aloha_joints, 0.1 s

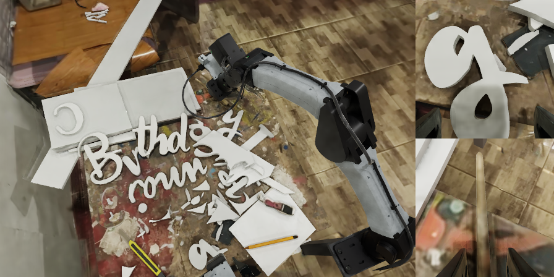R joints 19 148 128 -42 -2 -5, 575 -104 26, 44 19 -88, 41 -91 1, 32. L joints -96 97 47 -47 -39 -113, 80 71 32, 63 3 -77, 20 -97 12, 74. Camera 131 88 695, 39 -15 -91, -35 -94 0
[-1.676, 1.696, 0.818, -0.820, -0.676, -1.966, 0.76, 0.337, 2.581, 2.236, -0.728, -0.035, -0.079, 0.33]

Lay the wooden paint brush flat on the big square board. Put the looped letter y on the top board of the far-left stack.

[-1.673, 1.721, 0.788, -0.769, -0.678, -1.970, 0.76, 0.338, 2.607, 2.209, -0.697, -0.040, -0.084, 0.33]
